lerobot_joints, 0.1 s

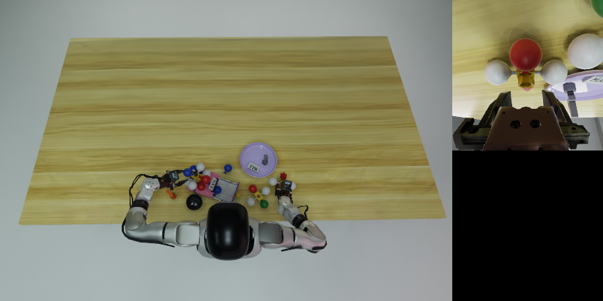R joints 8 -66 40 -15 79 -2 -36, 231 -261 70, 68 -17 -71, 24 97 0, 39. L joints -11 83 -41 9 -50 -19 -49, 252 202 173, 40 -73 -56, 90 42 10, 36. Camera -25 -7 1230, 36 2 -93, 1 -100 -2
{"right_j1.pos": 8.1, "right_j2.pos": -65.9, "right_j3.pos": 39.8, "right_j4.pos": -14.8, "right_j5.pos": 78.8, "right_j6.pos": -1.5, "right_j7.pos": -35.8, "right_grip.pos": 49, "left_j1.pos": -11.0, "left_j2.pos": 83.5, "left_j3.pos": -40.9, "left_j4.pos": 9.2, "left_j5.pos": -50.1, "left_j6.pos": -19.4, "left_j7.pos": -49.4, "left_grip.pos": 45}

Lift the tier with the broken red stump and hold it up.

{"right_j1.pos": 6.5, "right_j2.pos": -65.5, "right_j3.pos": 39.9, "right_j4.pos": -13.1, "right_j5.pos": 80.1, "right_j6.pos": 0.1, "right_j7.pos": -34.8, "right_grip.pos": 49, "left_j1.pos": -11.0, "left_j2.pos": 83.5, "left_j3.pos": -40.9, "left_j4.pos": 9.2, "left_j5.pos": -50.1, "left_j6.pos": -19.4, "left_j7.pos": -49.4, "left_grip.pos": 46}
